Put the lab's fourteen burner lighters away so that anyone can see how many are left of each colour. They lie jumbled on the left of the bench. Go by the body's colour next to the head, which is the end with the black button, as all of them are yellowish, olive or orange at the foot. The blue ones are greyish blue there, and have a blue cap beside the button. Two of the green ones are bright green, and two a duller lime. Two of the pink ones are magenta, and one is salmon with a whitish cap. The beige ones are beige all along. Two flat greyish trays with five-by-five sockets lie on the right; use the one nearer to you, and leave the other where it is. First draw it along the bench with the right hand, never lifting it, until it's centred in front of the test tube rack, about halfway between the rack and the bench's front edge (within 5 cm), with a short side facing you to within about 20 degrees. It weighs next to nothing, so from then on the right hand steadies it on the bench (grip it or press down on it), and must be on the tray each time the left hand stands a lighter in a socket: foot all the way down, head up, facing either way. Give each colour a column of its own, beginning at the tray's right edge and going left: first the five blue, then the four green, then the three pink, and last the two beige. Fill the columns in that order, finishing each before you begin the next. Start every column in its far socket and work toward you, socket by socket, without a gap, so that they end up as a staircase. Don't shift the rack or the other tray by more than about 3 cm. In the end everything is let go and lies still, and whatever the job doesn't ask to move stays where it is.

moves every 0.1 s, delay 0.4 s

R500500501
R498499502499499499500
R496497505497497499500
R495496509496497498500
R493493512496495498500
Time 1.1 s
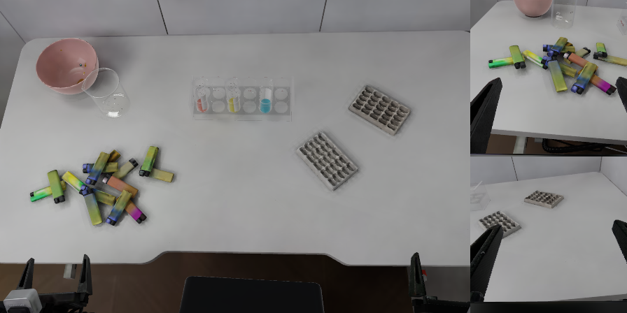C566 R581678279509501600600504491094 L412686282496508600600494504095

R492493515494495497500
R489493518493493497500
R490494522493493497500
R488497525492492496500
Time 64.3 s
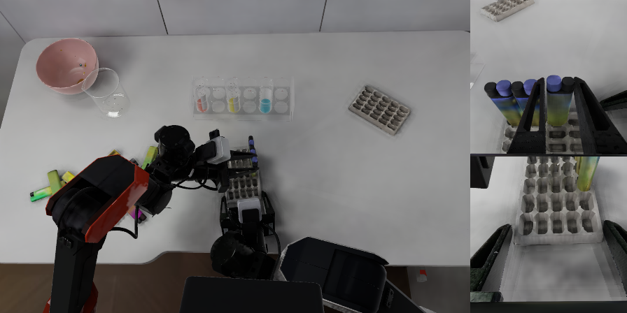C566 R496715319490536593599501510077 L504699332597519512511507401022

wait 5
L500500500500500500514
hold
R501502499
L500499501501499500492
L500499501501499500491
L500499500500499500494
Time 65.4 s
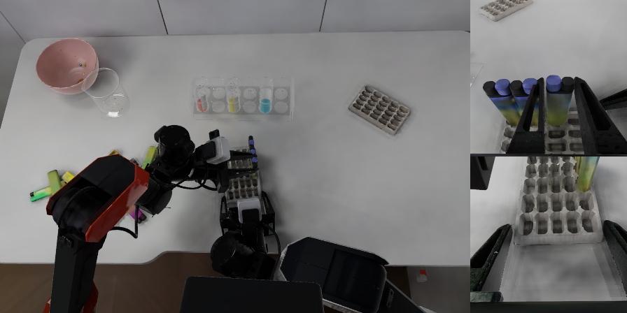C566 R496715319490536593599501510077 L504699331597519511510506401033

hold
hold
hold
R501502500 L497498500
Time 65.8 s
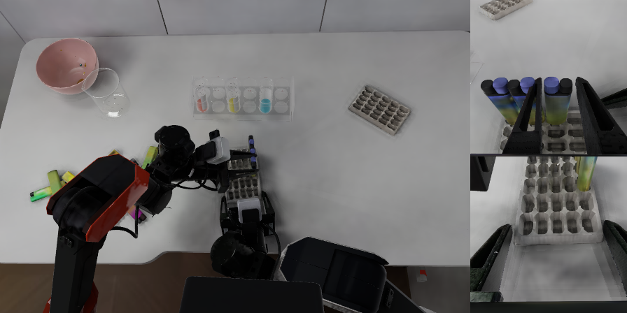C566 R496715319490536593599501510077 L504699332597520512511506401026

L494497500
R501502499 L487493498
L481488498
L476486497497495502500
L474485496493489504500
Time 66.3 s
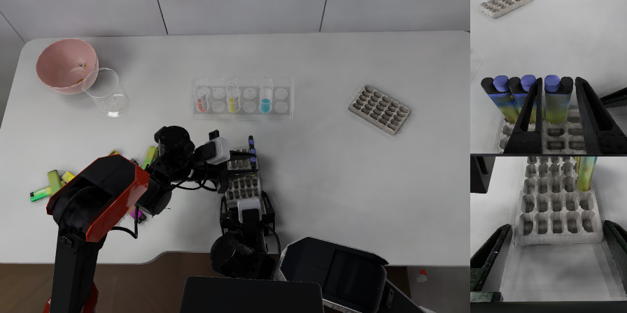C566 R496715319490536593599501510077 L503700331597520512511505401026

L472483494490486504500
R501502499 L471480491489486504500
L470481490490486504500
L469481490490486504500
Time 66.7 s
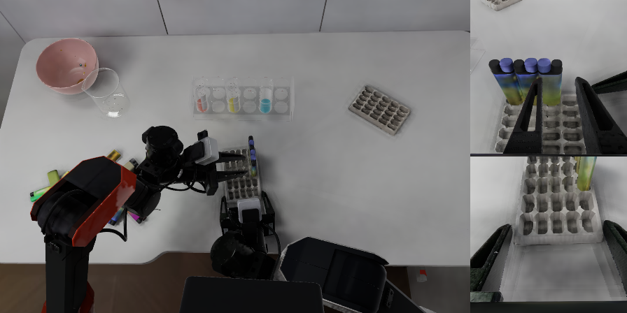C566 R496715319490536593599501510077 L495698330595525517517499402026

L469484490490486504500
L469485490490486504500
L469487489490485504500
R501502499 L469489490490485504500
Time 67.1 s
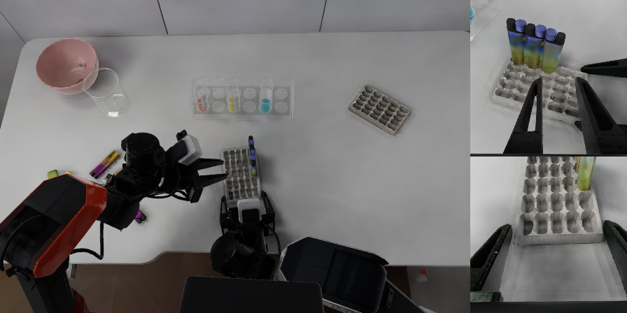C566 R496715319490536593599501510077 L484696326588537529537483409026

L469491489491485504500
L469493490491485504500
L469495490490485504500
L469497491490485504500
